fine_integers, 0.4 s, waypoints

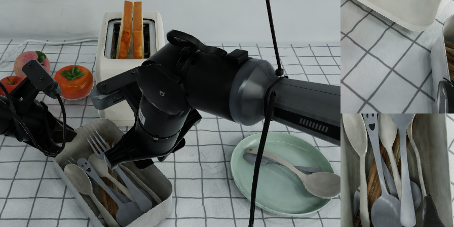R 367 52 97, 29 15 -95, 56 -82 4, 27. L 452 199 56, 41 -53 -74, -79 -62 1, 2. Camera 12 30 520, 73 -2 -68, -1 -100 2
36725,5153,9740,-29041,-9110,-5042,2722,45219,19890,5605,23961,-11609,9185,213

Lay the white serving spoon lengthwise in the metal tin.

38434,-10742,9118,-28577,-11638,-5562,2814,45229,19920,5616,23960,-11612,9185,0
